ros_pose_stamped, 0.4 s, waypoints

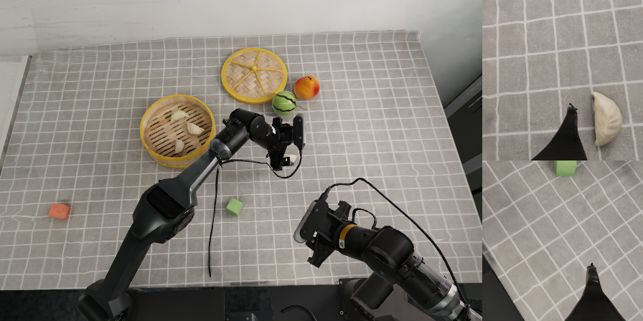R 149 -170 167, 35 33 -87, 81 -57 11, 40. L 380 -161 68, 4 -55 -84, -99 10 -11, 67. Camera 28 -15 872, 38 -1 -92, -5 -100 -1
right_pose: {position: {x: 0.1492, y: -0.1695, z: 0.1675}, orientation: {x: -0.852, y: -0.459, z: -0.243, w: 0.064}}
right_gripper: {position: 0.0397}
left_pose: {position: {x: 0.3799, y: -0.1615, z: 0.0678}, orientation: {x: 0.633, y: -0.719, z: 0.227, w: 0.174}}
left_gripper: {position: 0.0671}

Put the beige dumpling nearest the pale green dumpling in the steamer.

right_pose: {position: {x: 0.1494, y: -0.1697, z: 0.1679}, orientation: {x: -0.852, y: -0.460, z: -0.242, w: 0.062}}
right_gripper: {position: 0.0399}
left_pose: {position: {x: 0.3801, y: -0.1648, z: 0.0260}, orientation: {x: 0.651, y: -0.712, z: 0.196, w: 0.175}}
left_gripper: {position: 0.0572}
